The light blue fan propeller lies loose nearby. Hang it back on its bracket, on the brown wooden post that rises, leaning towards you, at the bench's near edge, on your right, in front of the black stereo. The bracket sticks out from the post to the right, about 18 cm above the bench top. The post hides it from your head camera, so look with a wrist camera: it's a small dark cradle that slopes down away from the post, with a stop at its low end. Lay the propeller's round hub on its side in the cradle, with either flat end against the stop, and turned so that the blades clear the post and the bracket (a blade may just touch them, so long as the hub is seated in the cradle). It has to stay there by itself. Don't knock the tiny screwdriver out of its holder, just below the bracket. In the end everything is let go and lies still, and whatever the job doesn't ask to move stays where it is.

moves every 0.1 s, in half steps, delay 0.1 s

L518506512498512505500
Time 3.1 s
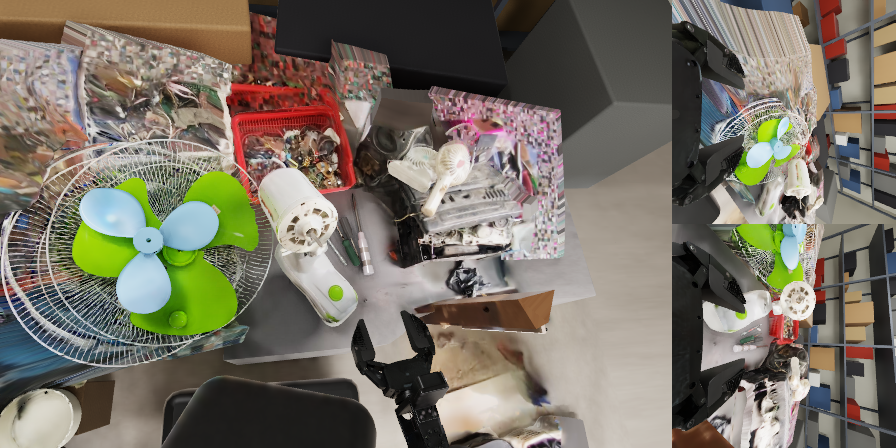C566 R559692284480529594598499521082e578637147 L391653273524557579595504468083e409665176

L537510526496526512500
L560518540493540518500
L575524549490550524500e443454509
L583526554489556526500e429442521
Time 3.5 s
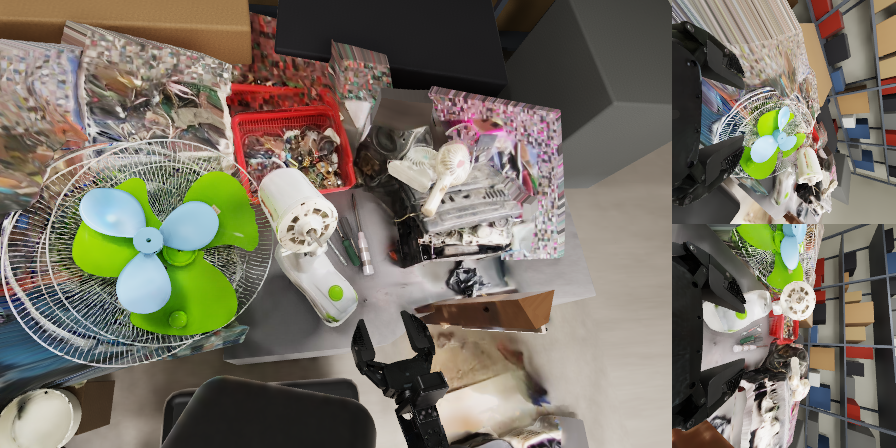C566 R559692284480529594598499521082e578637147 L400655279533562571585513449083e404662178

L583528552489556524500
L583528552489556524500
L582528555489556526500
L582526555489556526500
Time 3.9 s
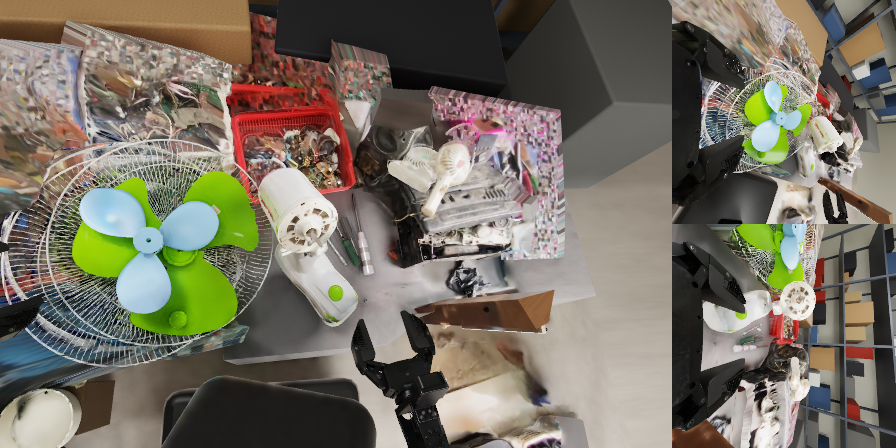C566 R559692284480529594598499521082e578637147 L416660290545574550555522419083e389649187

L583526552489556526500
L578524552489556526500
L571524544491552525500
L536516528493530518500
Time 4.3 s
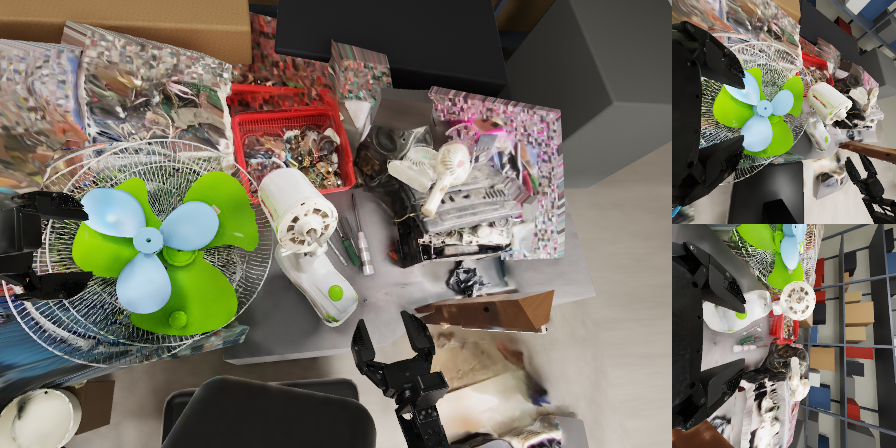C566 R559692284480529594598499521082e578637147 L434665302547584527514523404083e377624207

L519516520492522516500
L536518528493530518500e545350596
L535518520492528516500
L528516514493520509500
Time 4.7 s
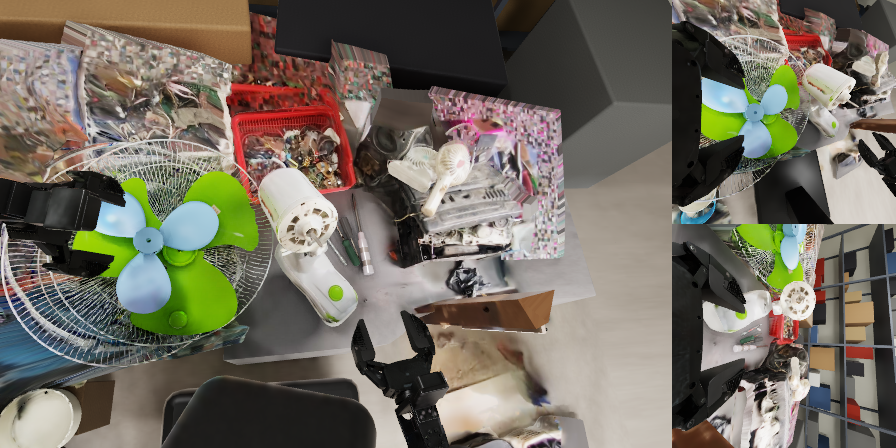C566 R559692284480529594598499521082e578637147 L441667308540590514491519402083e379588223

L512510508497508503500
L503502503
hold
hold
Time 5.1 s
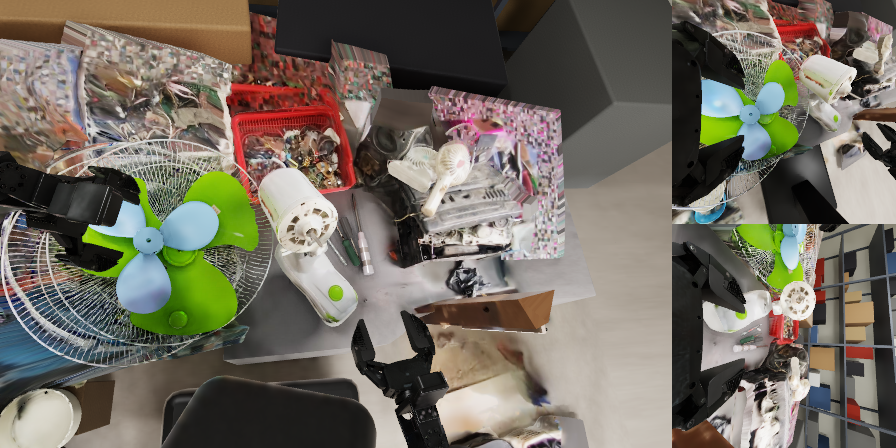C566 R559692284480529594598499521082e578637147 L444669309538592510484517403083e383584230

L501524502
L502550504
L500566500498500501494
L499568498498500501494
L500558500498500501493
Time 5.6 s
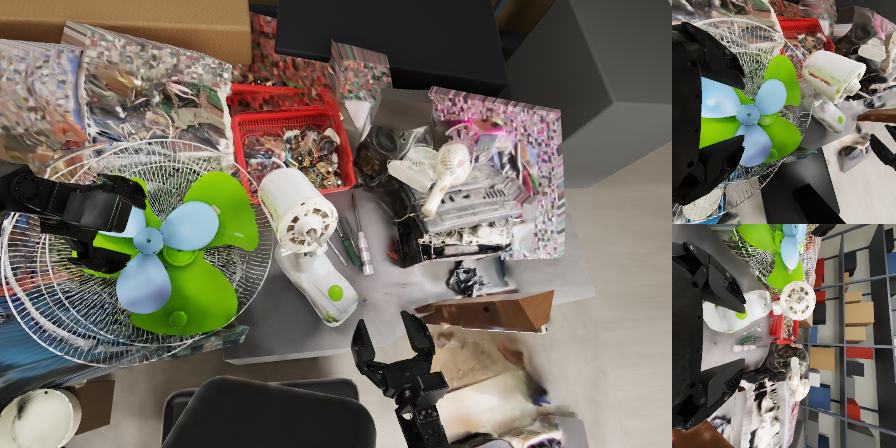C566 R559692284480529594598499521082e578637147 L444678310539592511485518403081e383585233

L503548501498500501495
L505538502499500503495
L505532502
L503518501500500500460e499512509
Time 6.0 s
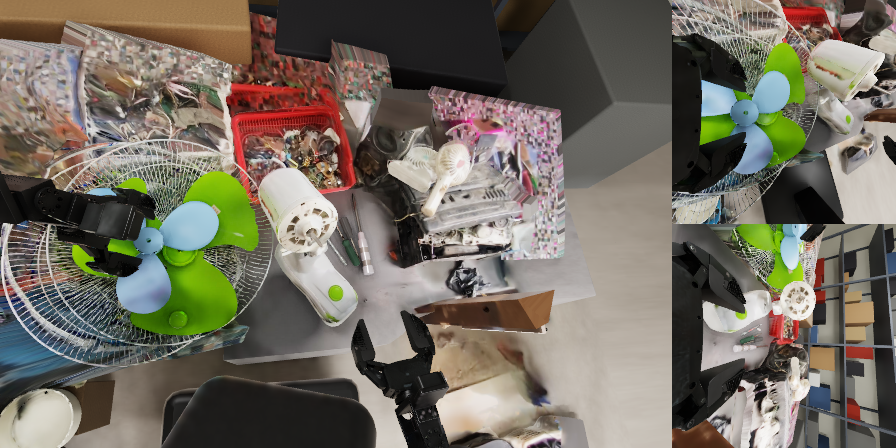C566 R559692284480529594598499521082e578637147 L445687311538592511485517403074e384587237

L500506500500500500460e496510502
L500500500500500500460
L501502502500500500460
L501502502500500500460
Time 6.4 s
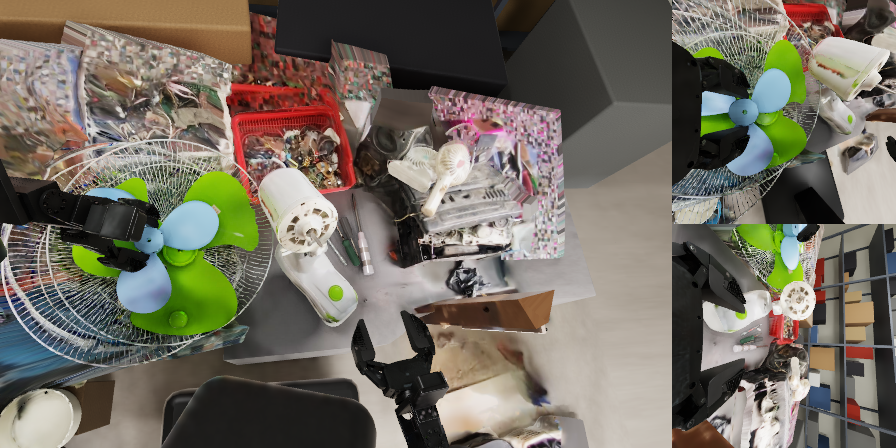C566 R559692284480529594598499521082e579637147 L445688311538592510485517403052e384588238

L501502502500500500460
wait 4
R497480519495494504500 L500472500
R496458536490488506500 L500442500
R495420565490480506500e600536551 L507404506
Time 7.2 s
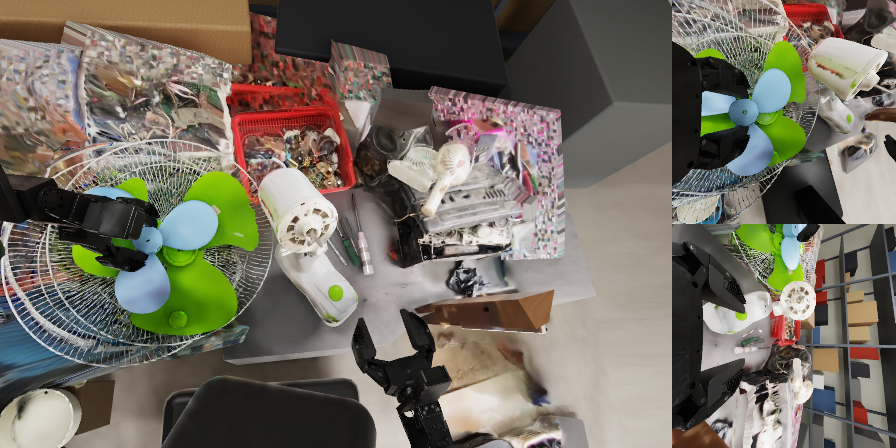C566 R558691286477533592597503524082e582639149 L445685310538592509485516402052e384587237

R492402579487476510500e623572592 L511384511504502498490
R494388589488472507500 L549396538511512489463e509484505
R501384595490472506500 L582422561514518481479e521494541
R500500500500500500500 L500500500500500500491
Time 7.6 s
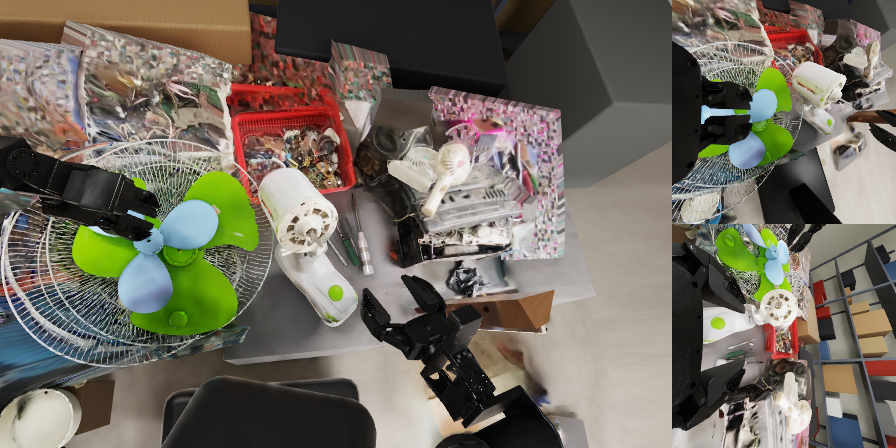C566 R554676299458541581591518538082e600651164 L452665315543590511481521404005e385583235

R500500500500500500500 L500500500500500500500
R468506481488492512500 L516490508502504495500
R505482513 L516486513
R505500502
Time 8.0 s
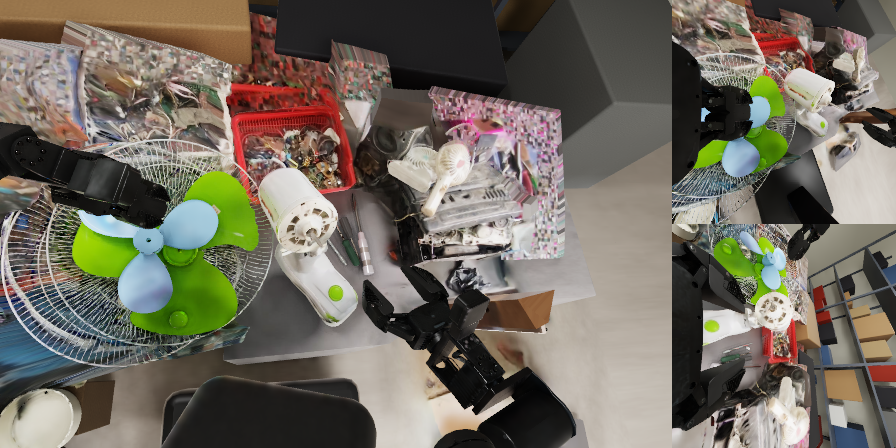C566 R554674301455541579589520540082e602657171 L454663317545589512480523405000e386583237

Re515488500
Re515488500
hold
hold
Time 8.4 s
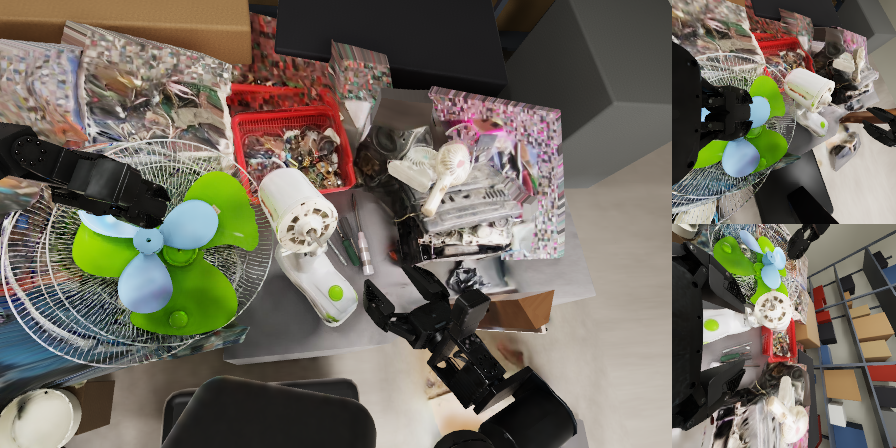C566 R554674301455541579589520540082e604656171 L454663317545589512480523405000e385584236

hold
L482508484497496499531
L465516469496492500531
L453518461494490502540
L453516459496490502540
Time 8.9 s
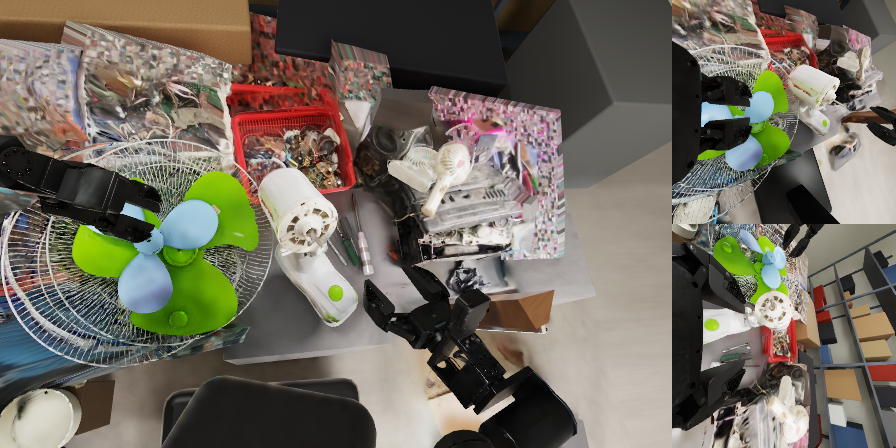C566 R554674301455541579589520540082e604656171 L449665313544589511483521404026e383586232

L463512470498492501540
L474510479498494501539
L486504488498498501526
L496500495498500501514
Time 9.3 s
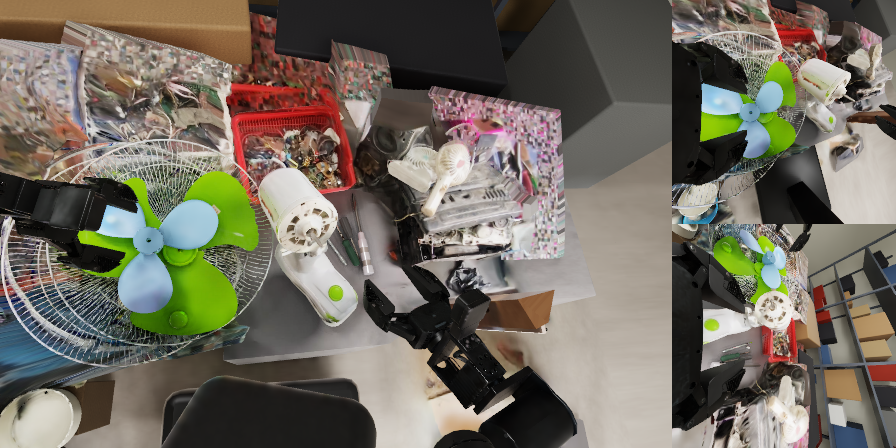C566 R554674301455541579589520540082e604656171 L443668307543589512488519403073e379592225

L498498501500500500505
hold
hold
hold
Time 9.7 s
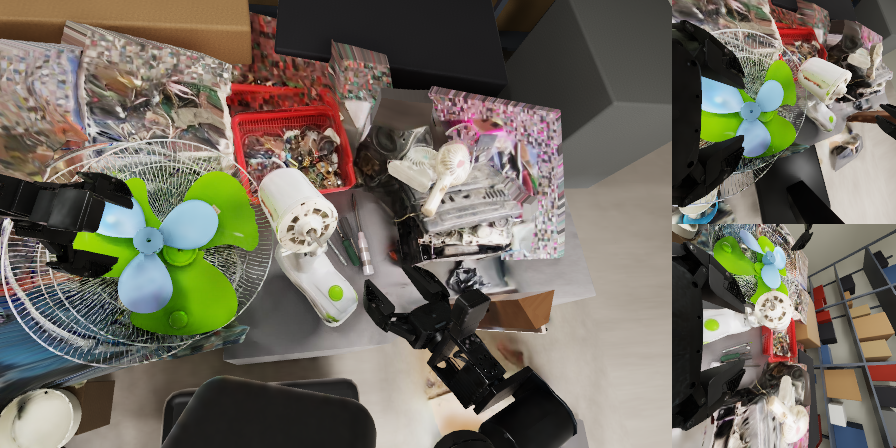C566 R554674301455541579589520540082e604656171 L442668307543589512488519403083e378592225

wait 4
L504524505
L506548510
L506566508498500501494
L506570508498500501494
L507560506498502501492
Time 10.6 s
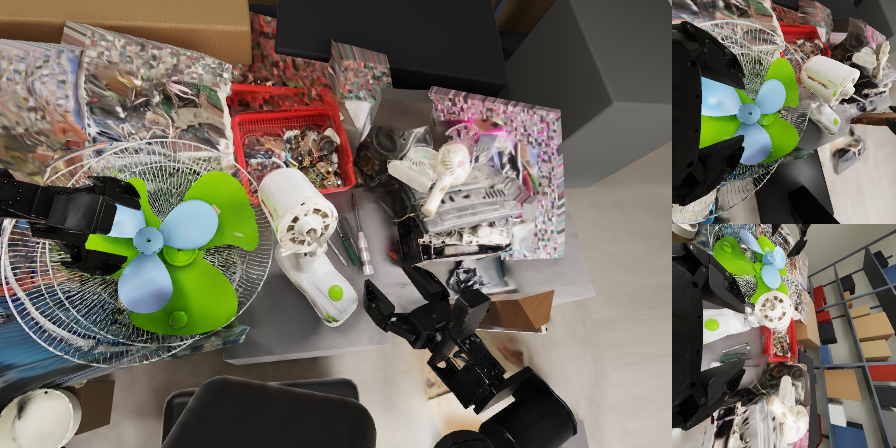C566 R554674301455541579589520540082e604656171 L443677310543589513488520403081e380592228

L508548503498502501494
L509536505498500501495
L510532504
L507518501500500500460
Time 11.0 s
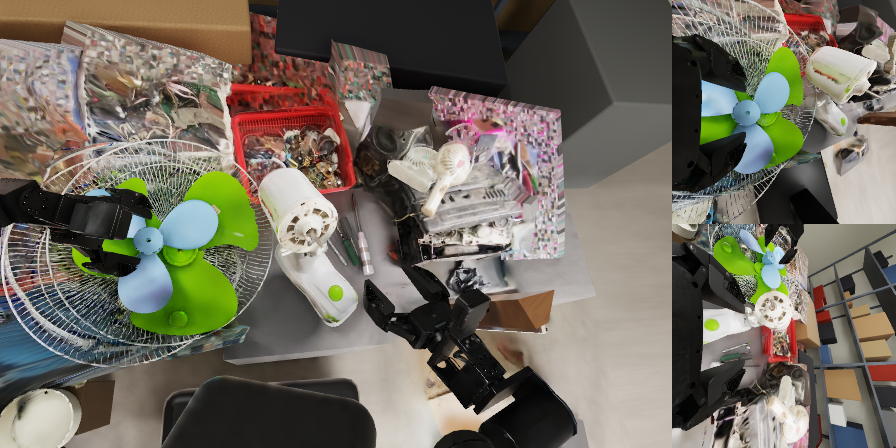C566 R554674301455541579589520540082e604656171 L444686311543589512488519403074e381593233

L504506498500500500460
L503500501500500500460
L503500501500500500460
L502500499500500500460
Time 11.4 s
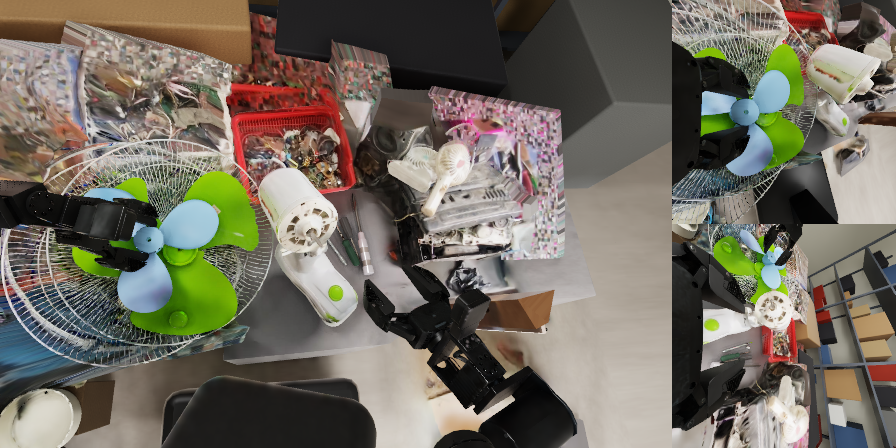C566 R554674301455541579589520540082e604656171 L445687311543589512488519403053e382593235

L502500499500500500460
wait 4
L504492498
L504484498
L506478498
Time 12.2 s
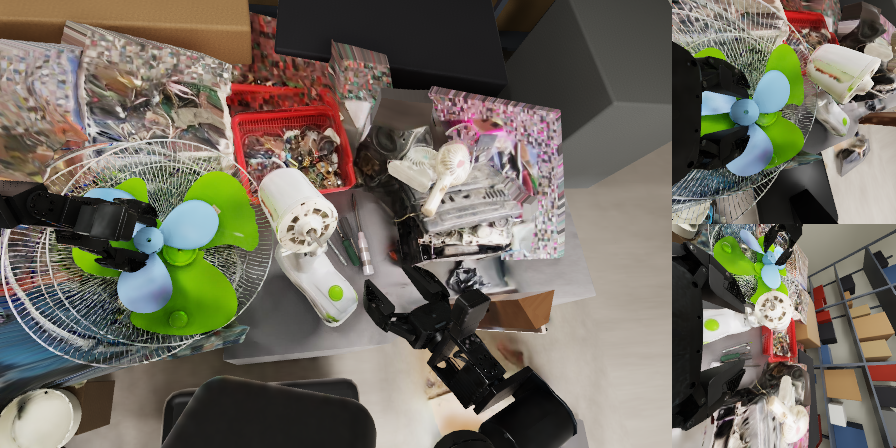C566 R554674301455541579589520540082e604656171 L445687311543590512488519403053e382592234

L504476500
L503484501
L501492502
hold
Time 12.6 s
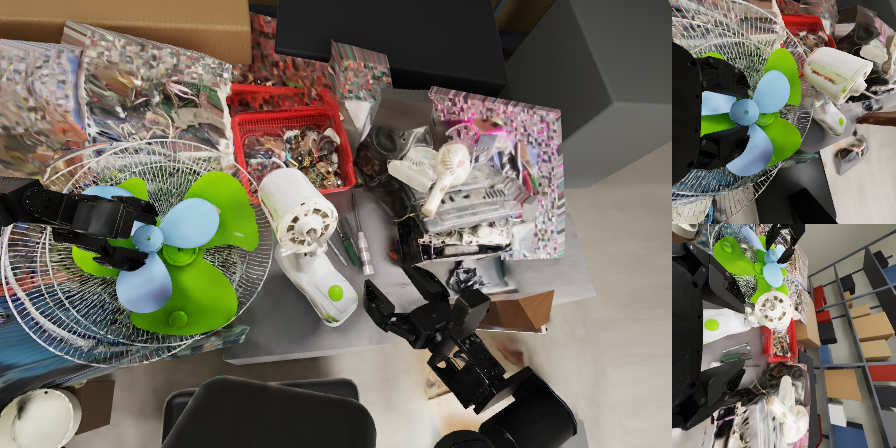C566 R554674301455541579589520540082e605656173 L446684310543590512488519403053e381592233

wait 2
R498478520498492501500 L501468502
R497454538496486502500 L501440502
R508420570499480498500 L506404510504502498490
R508404586498472501500 L511384511506502498490
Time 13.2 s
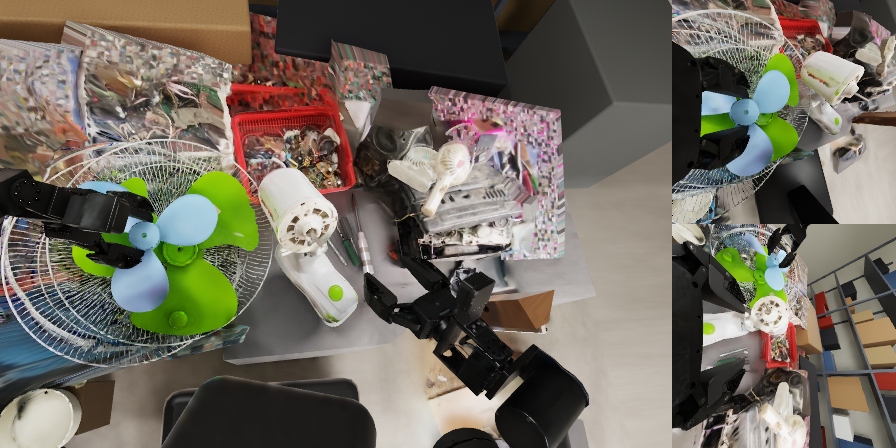C566 R552669305447543573585524547082e613656186 L446676310543590511487518402053e381590232

R513392599500470500500 L547398539516510491490
R508394596497470503500 L583424563525518483490
R503396596495470504500 L597444570527520482490e525490555
R503398594493472505500e546292604 L598450569525520481490
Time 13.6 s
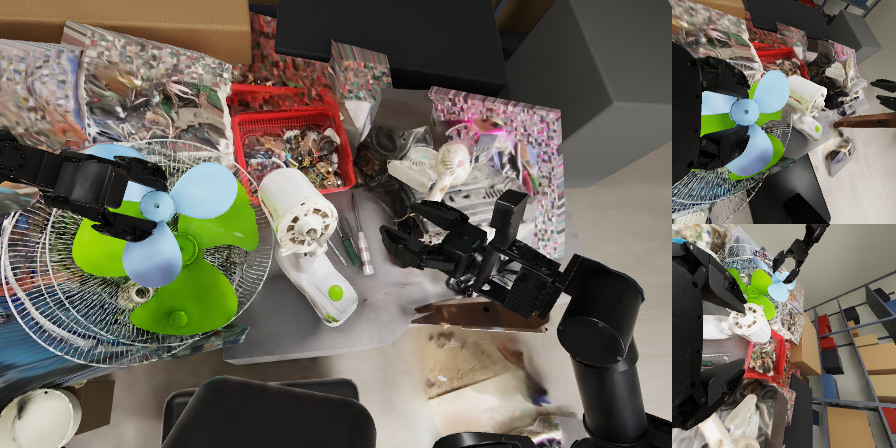C566 R551647322431543557571527565082e631636219 L457657319551584518481531407053e384585234

R505400594493472503500e513240582 L603450570525522481490
R509408594492472501500 L602452572526522480490
R513416592492472501500 L604450571526522480490
R510420591492474501500e398358608 L601452570525522481490
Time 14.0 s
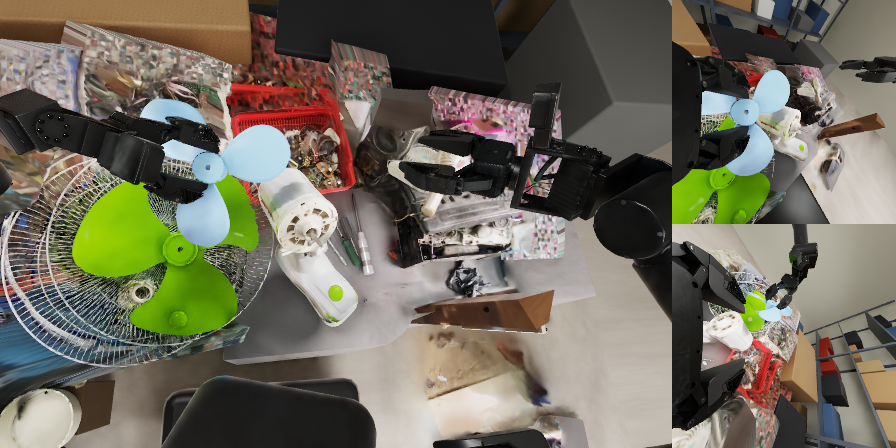C566 R549625339417542536552533579082e631591239 L478646333566571524474552419053e391584247

R508430581494478500500e403416599 L604452571526522480490
R508438570497482499500 L602452572526522480490e560534577
R506458552498488501500 L600454569525522481490e567540576
R503468538498492501500 L598452569524520479490
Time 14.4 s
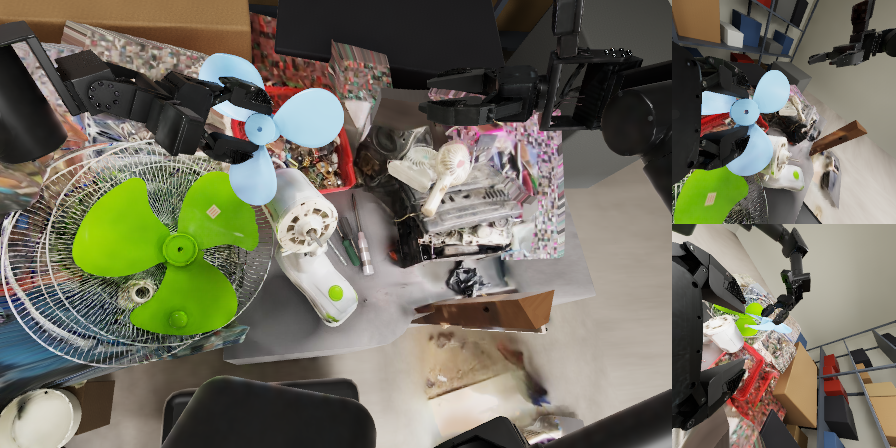C566 R550610353412543520537537585082e613572257 L499635348579556525470570435053e403588262

R503486518 L585460558521516483490
R503496507 L570468549518514486490
L551478535513510490490
L537486526508506492490
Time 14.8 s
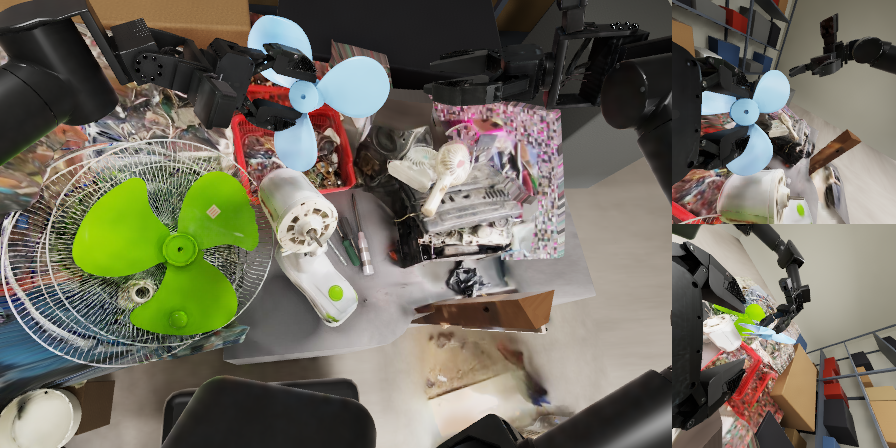C566 R550607357411543517535538586082e608572263 L515627359587544522472582449053e417595274

L519492514505504496490
L509496505
hold
hold
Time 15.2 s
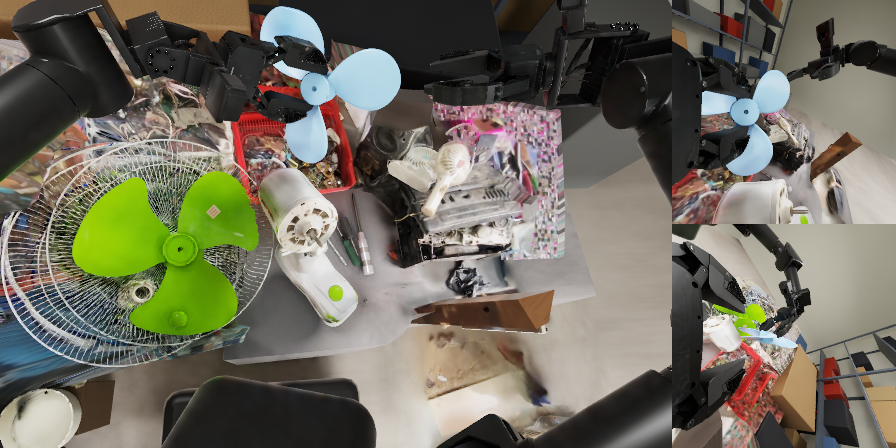C566 R550607357411543517535538586082e608572263 L518626361589541522473584452053e422597277

hold
hold
hold
hold
R476510504501500502478
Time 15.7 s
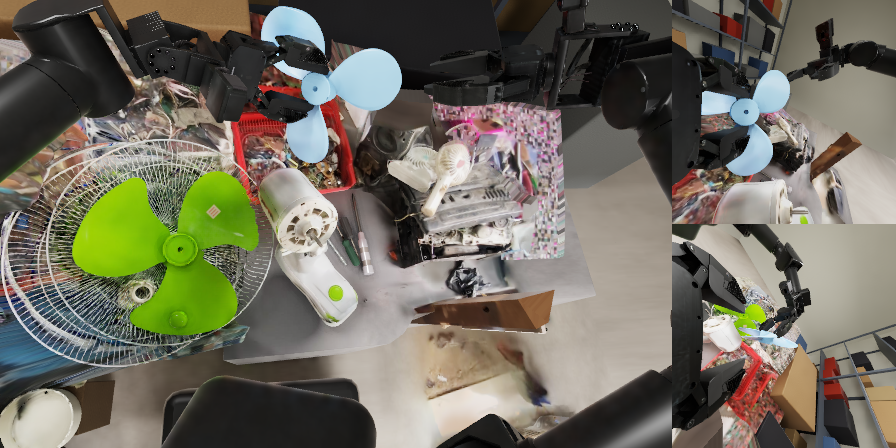C566 R550608357411543517535538586082e608572263 L518626361589541521473584452053e423598277

R452522509501500502478
R434532508501498502460
R430534510501498502463
R444528506501500502464
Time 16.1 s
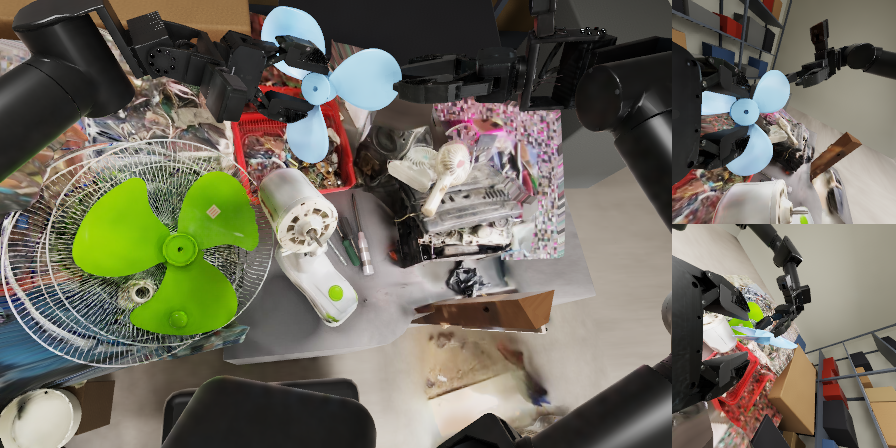C566 R541612359411541518534538586053e607573265 L518626361589541521473584452053e423598277

R458520504501500502478
R478508500501498502464
R491504499500498500471
R498498501500500500481
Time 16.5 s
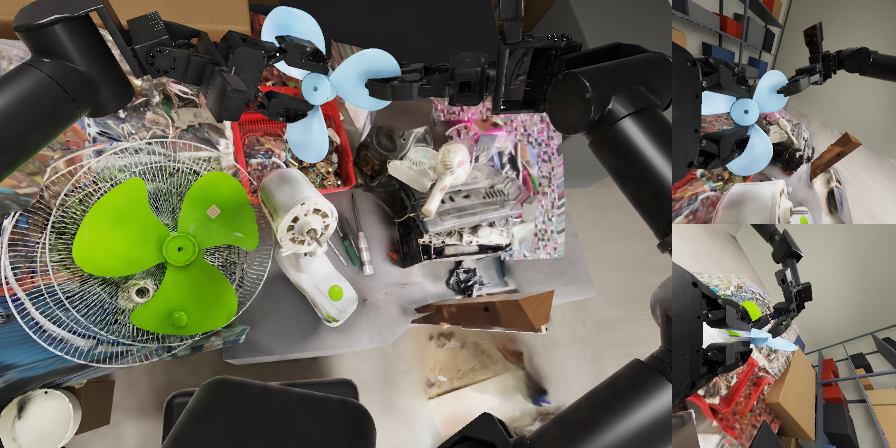C566 R535615360410540518534538586011e605574267 L518626361589541521473584452053e423598277

R496498500
R496498500
R496498500
R496498500
R496498500
R496498500
R497498497
R497498497
R497498497
R497498497
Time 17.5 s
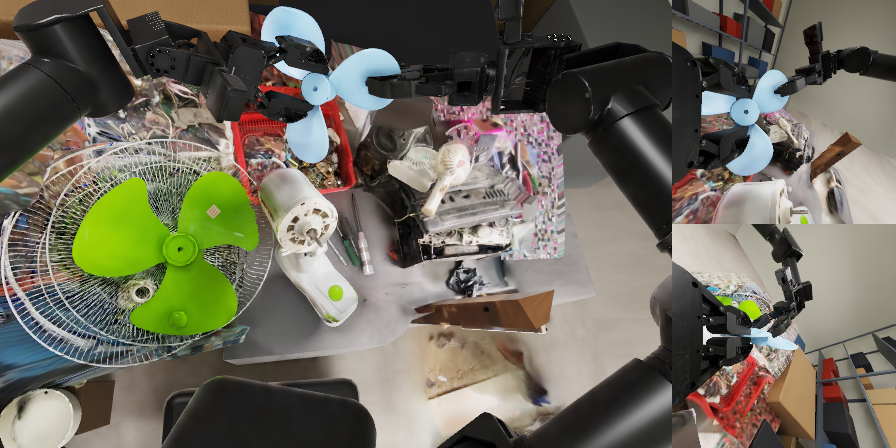C566 R535616360410540518534538586004e605574267 L518626361589541521473584452053e423598277

R497498497
R497498499 L500500500500500500521
R497498499 L500500500500500500521
L499500498500500500518
L499500498500500500509
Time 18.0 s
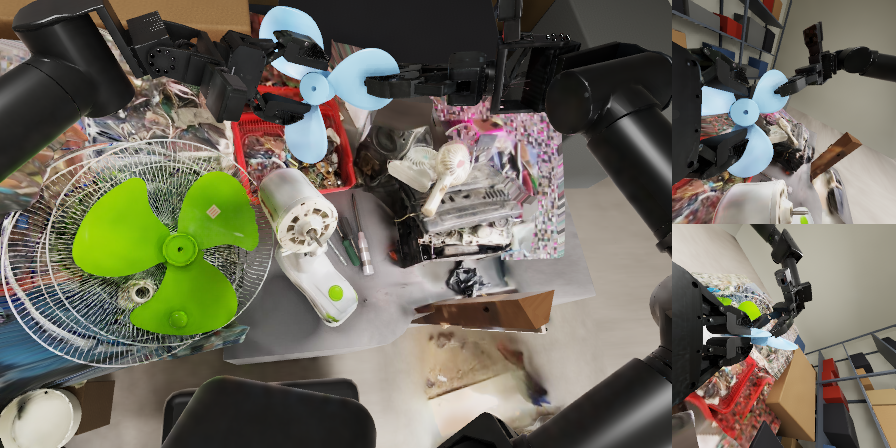C566 R534615360410540518534538586004e605574267 L518626362589541521473584452067e423598277

hold
hold
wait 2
L478490490
L457478479
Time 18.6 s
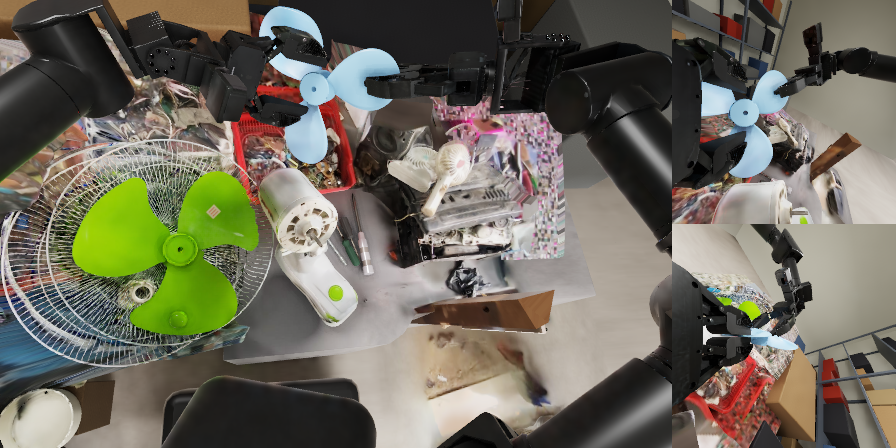C566 R534615360410540518534538586004e605574266 L518625361589541521473584452072e421597276

R529496492501504497497 L432460472500498500507
R557494485500506496497 L423450461500500500507
R592488477497512493497 L426452464500500500509
R611488469496514491497 L437460470500500500506
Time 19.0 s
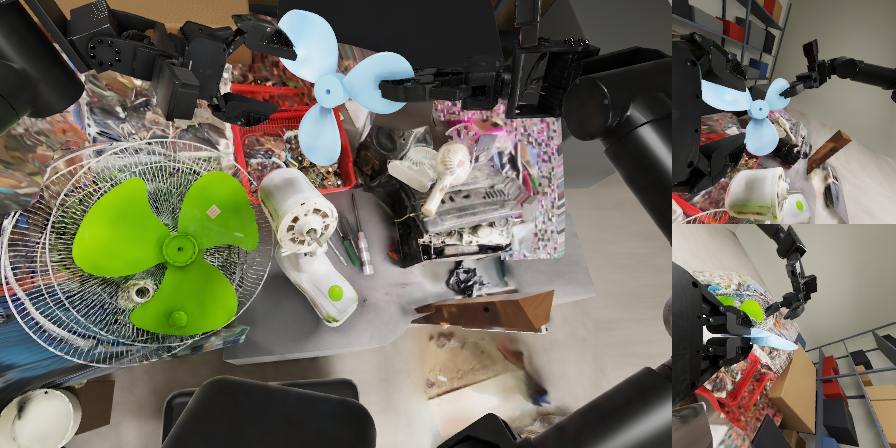C566 R542615358412543520538537585004e609573262 L505618355589541522473584452077e410593270

R622484466498516490497 L458472477
R626484464498516490497 L469478483
R626482464499516492497 L486490488
R626482464499516492497 L496498495
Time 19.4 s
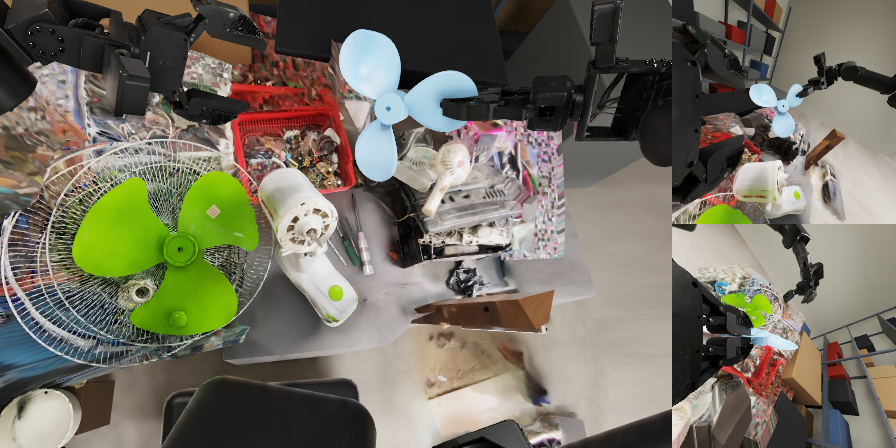C566 R568612351418550529549535580004e619573250 L496612351589541522473584452082e404591264

R626484464498516490497
R627482466498516490497e530518457
R627482466499516492497e528520462
R623480468500518494497
